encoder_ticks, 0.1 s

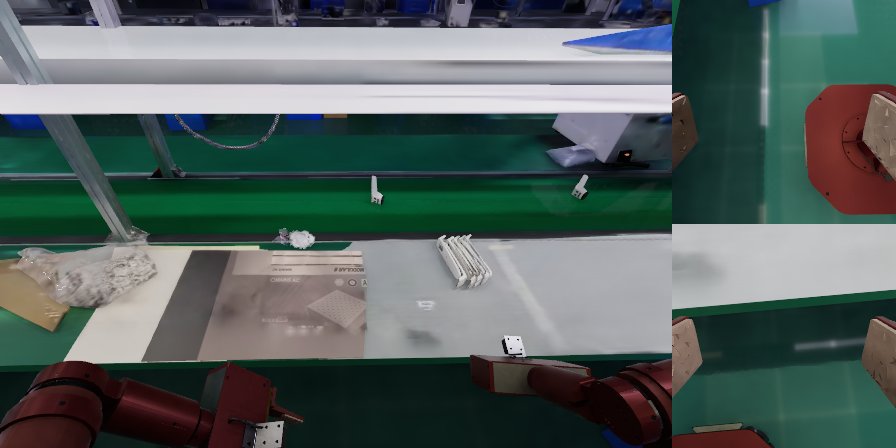R joints 141 -79 -101 -113 8 108 18, 530 -305 100, 54 -5 -84, -9 -100 1, 74. L joints 37 100 -50 -115 -42 107 21, 385 57 160, -1 -64 -77, -100 0 1, 74. Base. Head 0 42. Camera 270 -1 686, 74 -2 -67, -1 -100 1
3658,1152,899,761,2134,3271,2254,74,2473,3183,1480,742,1566,3262,2287,74,0,0,2048,2048,2525

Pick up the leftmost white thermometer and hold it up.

3658,1152,899,761,2134,3271,2254,74,2473,3183,1480,742,1566,3262,2287,74,9,4,2048,2048,2524
